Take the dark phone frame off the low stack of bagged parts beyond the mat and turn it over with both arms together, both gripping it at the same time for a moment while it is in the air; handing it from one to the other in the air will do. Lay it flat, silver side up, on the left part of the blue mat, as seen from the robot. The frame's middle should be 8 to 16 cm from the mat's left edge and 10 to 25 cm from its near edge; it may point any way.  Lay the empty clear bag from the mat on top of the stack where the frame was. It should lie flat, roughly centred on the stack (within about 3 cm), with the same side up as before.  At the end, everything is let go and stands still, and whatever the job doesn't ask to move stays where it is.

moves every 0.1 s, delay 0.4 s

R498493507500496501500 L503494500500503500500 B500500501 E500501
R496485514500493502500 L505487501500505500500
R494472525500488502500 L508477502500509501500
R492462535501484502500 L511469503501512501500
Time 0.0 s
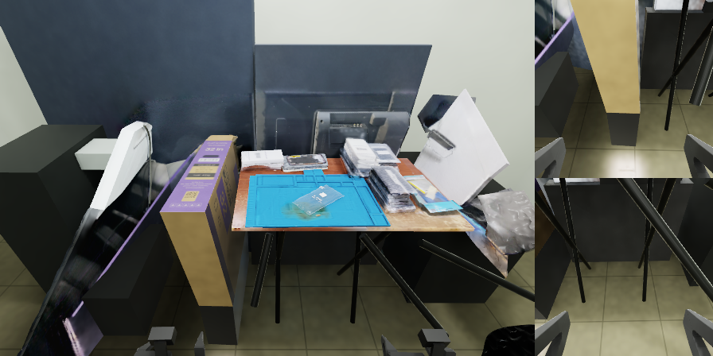C533 R577659327500538593600501499090e572647170 L451658327498536593600500502090e459647169 E500533

R490457539502482502500 L511465503502513501500
R490459538502482501500 L510466502501513502500
R484465535500482500500 L511467502501513502500
R481470533499482498500 L511467503501513501500
R476474530499482497500e548494556 L510468503501512501500
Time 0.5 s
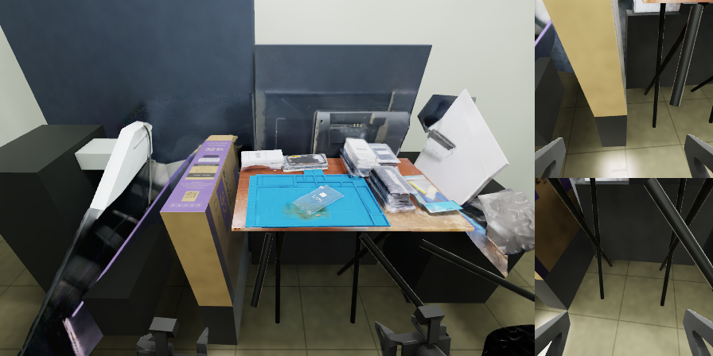C533 R573649337477540589597506522090e584650183 L456648328513536592599499487090e451647171 E500533

R475477527499483496500e545490555 L510469503501511502500
R484485518499489496500 L507478502501508501500
R482486518499490495500 L507478502501508501500
R473488519498487495500 L509475501500510501500e468496520
R475493513498488496500e524487537 L507479501501508501500e470495517
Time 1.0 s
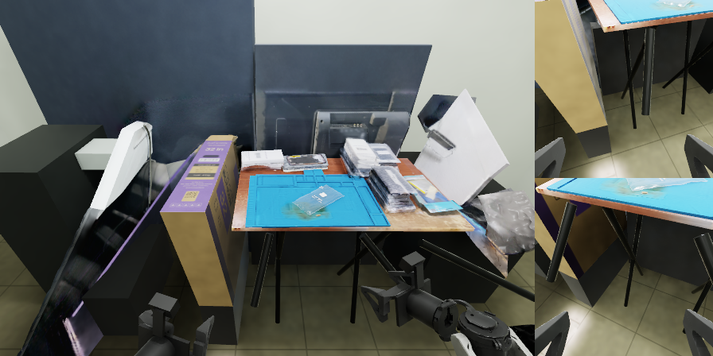C533 R562638351451544576585505552090e604650208 L462634328532537587594500466090e437648178 E500533

R483485519500490495500e526482543 L506476503502508502500
R479486521499488494500 L509475502501510501500
R478490516499489495500 L508479501501508501500
R476485519499488495500e515480547 L506476503502508502500e471492523
R473486520498486494500 L509474501500510501500e466489527
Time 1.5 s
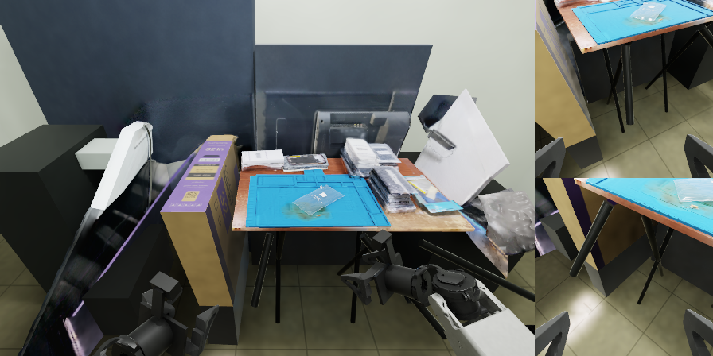C533 R553635357442550564575502566090e615646226 L466625329543537583589500454090e425647186 E500533

R479488517499489495500e513477544 L506480501500508502500
R477484521499488495500e510473550 L506477503502508502500
R472483522498486494500 L510475501501510500500
R478485519499489495500e503475544 L508481501501508500500e471485522
R476483520499487493500e502467551 L507477503501508501500e465480527
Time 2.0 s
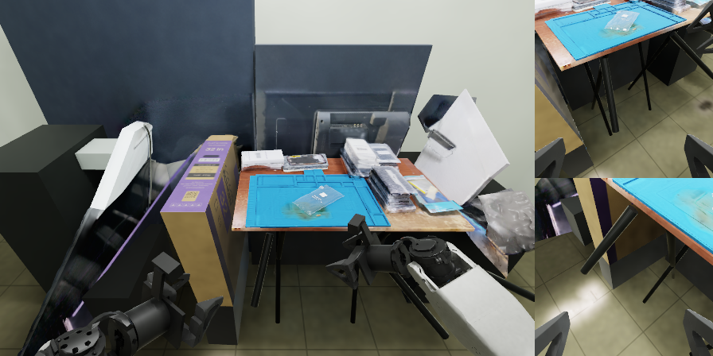C533 R542632363435557550561499580090e623637245 L470614329555538575581500441090e414644196 E500533

R475481522499484491500 L509474501500511502500
R478478525498482489500e498452562 L510471502501513502500
R479475527498480487500e495445566 L510466505502512502500e467473541
R481472527498479485500e493437569 L511468503501512502500e464466540
R484469529498477483500e489431571 L510468502501513502500
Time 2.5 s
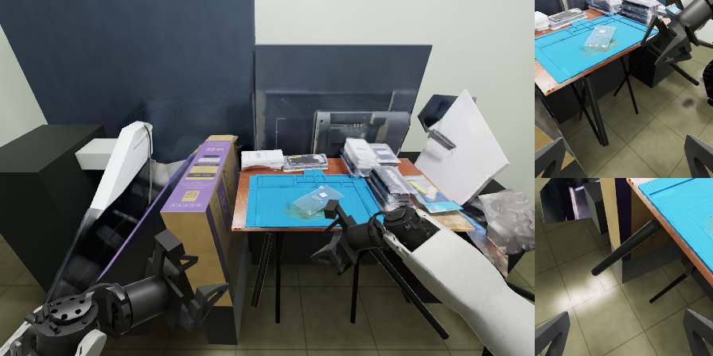C533 R531629370432566533543499590090e625625265 L475603329567538563569499427090e400636210 E500533

R487465530497476481500e485425572 L507466505502512502500
R489462531497474479500e479420573 L509466505501512501500e473462538
R490460532497473477500e473416573 L511467503501513501500e471456537
R490457533497471475500e466412572 L508465504502513502500e473453538
R493459531497473476500e466416566 L506468505502510502500e479460533
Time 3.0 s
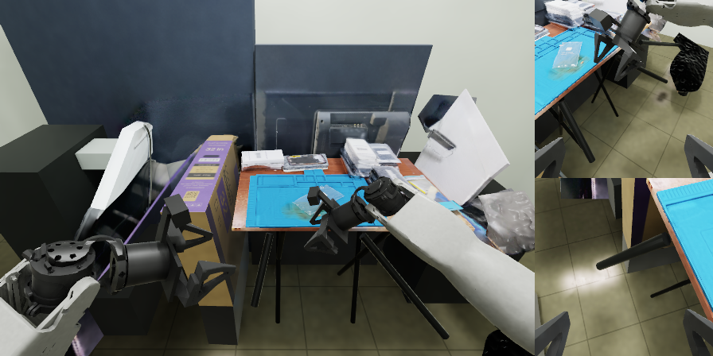C533 R526625376436575518525498597090e623611282 L481587330580538547551500414090e387624227 E500533

R495460529497475477500e466419559 L506471503502509501500e483463528
R498464525498480481500e471432547 L503482502502506501500e489476517
R499468520499485485500e477446536 L498490504
R499474516500490489500e483460525 L499497502
R498480511502495494500e489475515
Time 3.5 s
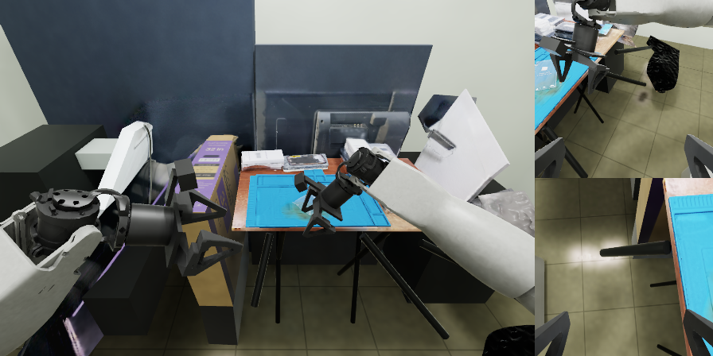C533 R523620381446584502503500600090e618595296 L487576329587539531534498406090e379611241 E500533

R494487505502498498500
R494497498
R495505497
R496503498
R495501499
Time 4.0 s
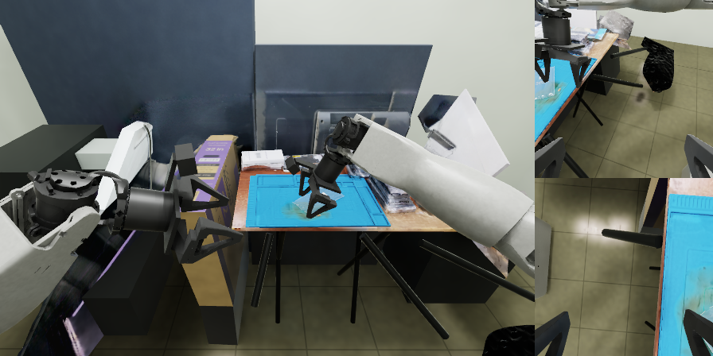C533 R523610387458590496491500600090e613582306 L486572331587539530533501406090e376606244 E500533

R496501499
R497500499
R498500499
hold
hold
hold
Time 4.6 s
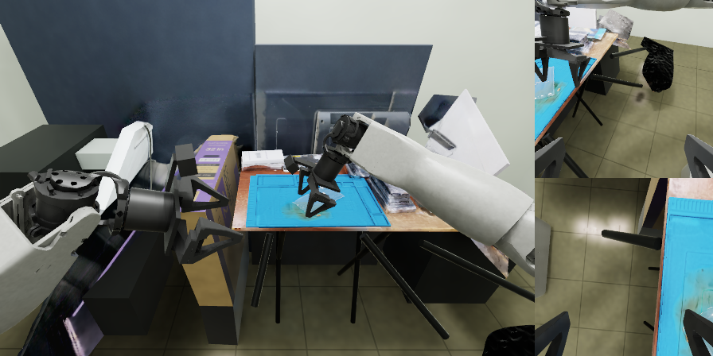C533 R523611387458591495490501600090e612581306 L487572330587539530532501405090e376606245 E500533

B505499500
B510497500
B514496500
B518495500
B519495500
B519495500
B520495500
B520495500
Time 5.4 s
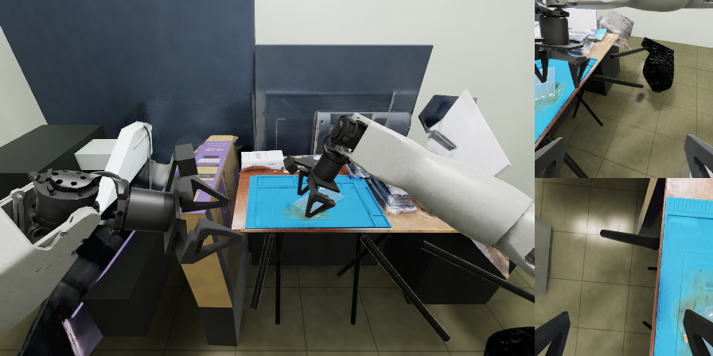C533 R520611387458591496491501600090e609581305 L483572330587539530532501405090e373606245 E500533

B520495500
B520494500
B519494500
B519494500
B519494500
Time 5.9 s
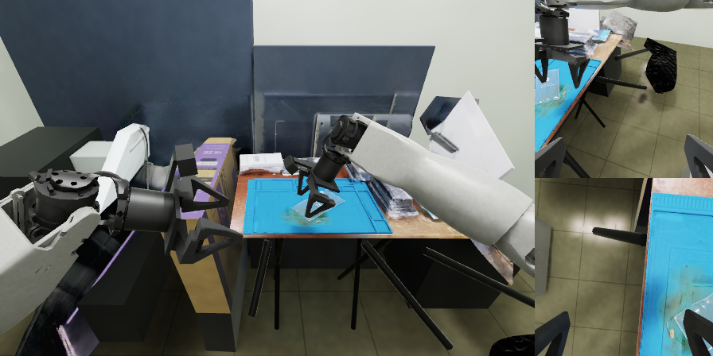C533 R523612385458591496491501600090e612582304 L486573329587539529532501405090e376606244 E500533

B519495500
B520495500
B520495500
B520495500
B520494500
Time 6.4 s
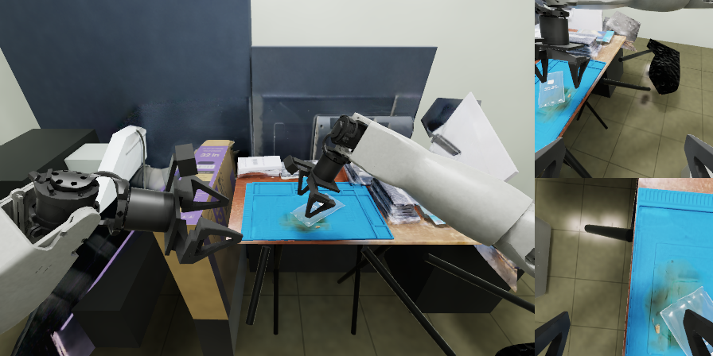C533 R522610387458591495490501600090e611580307 L485571331587539530532501405090e375605245 E500533

B519494500
B519494500
B519494500
B519495500
B520495500
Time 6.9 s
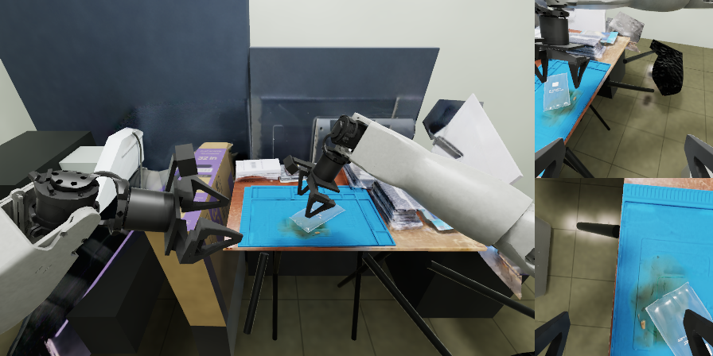C533 R525612387458591496492501600090e612582305 L487573332588539528530501405090e375606248 E500533

B520495500
B520495500
B520494500
B519494500
B519494500
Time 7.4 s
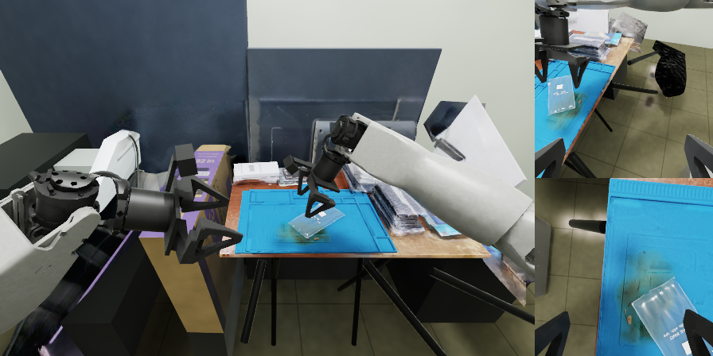C533 R524610384458591495490501599090e614580304 L488571328587539531533501406090e378604241 E500533

B519494500
B519495500
B520495500
B520495500
B520495500
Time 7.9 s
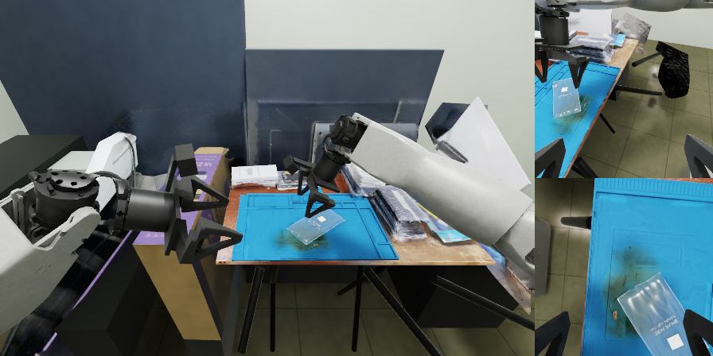C534 R525610385458591495490501599090e615580305 L489572329587539531533501406090e380605242 E500533

B520494500
B519494500
B519494500
B519494500
B519495500
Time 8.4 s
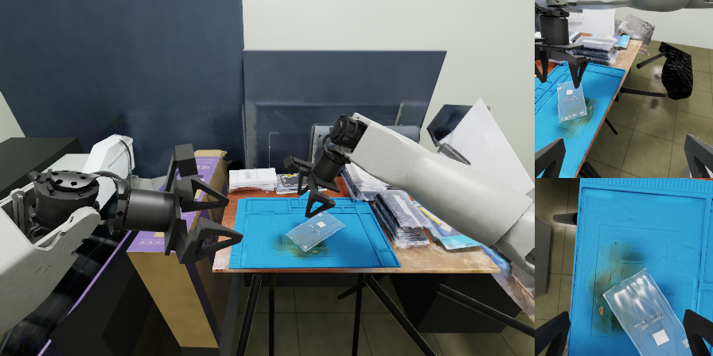C533 R524611388458591496492501600090e612581306 L487573332587539529531501405090e376606247 E500533

B520495500
B520495500
B520495500
B520494500
B519494500
